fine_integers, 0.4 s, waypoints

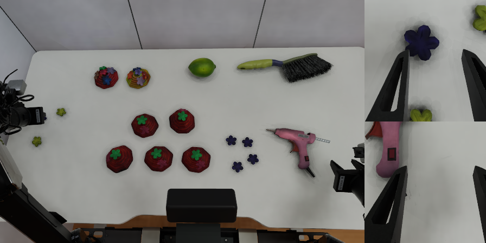R 205 -363 115, 74 2 -67, 3 -100 0, 49. L 375 499 53, 50 3 -87, 6 -100 0, 39. Camera -13 -1 846, 42 6 -91, 2 -100 -5
20513,-36269,11474,-28622,-445,-12612,4890,37503,49865,5266,-30187,-887,-8021,3946

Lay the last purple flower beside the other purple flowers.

20521,-36261,11479,-28614,-499,-12637,4998,37820,50983,4620,-30118,-1165,-8154,3970
